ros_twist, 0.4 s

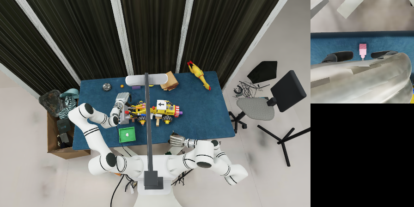R 216 -156 41, 39 0 -92, 0 100 0, 35, tips -7 88 126, -20 119 149, -18 82 83, -33 77 73, -53 77 67. L 466 147 171, 3 -50 -87, 100 3 2, 18, tips -5 96 133, 14 112 157, 19 77 104, 39 77 99, 54 76 80. Camera -154 7 1356, 45 -3 -89, -6 -100 0

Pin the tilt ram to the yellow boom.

right_twist: {linear: {x: 0.000, y: 0.000, z: 0.000}, angular: {x: 0.00, y: 0.00, z: 0.00}}
right_gripper: {position: 0.035}
right_thumb: {thumb_x: 0.000, thumb_y: 0.000, thumb_z: 0.000}
right_index: {index_x: 0.000, index_y: 0.000, index_z: 0.000}
right_middle: {middle_x: 0.000, middle_y: 0.000, middle_z: 0.000}
right_ring: {ring_x: 0.000, ring_y: 0.000, ring_z: 0.000}
right_little: {little_x: 0.000, little_y: 0.000, little_z: 0.000}
left_twist: {linear: {x: 0.012, y: 0.022, z: 0.006}, angular: {x: 0.00, y: 0.00, z: 0.00}}
left_gripper: {position: 0.018}
left_thumb: {thumb_x: 0.000, thumb_y: 0.000, thumb_z: 0.000}
left_index: {index_x: 0.000, index_y: 0.000, index_z: 0.000}
left_middle: {middle_x: 0.000, middle_y: 0.000, middle_z: 0.000}
left_ring: {ring_x: 0.000, ring_y: 0.000, ring_z: 0.000}
left_little: {little_x: 0.000, little_y: 0.000, little_z: 0.000}
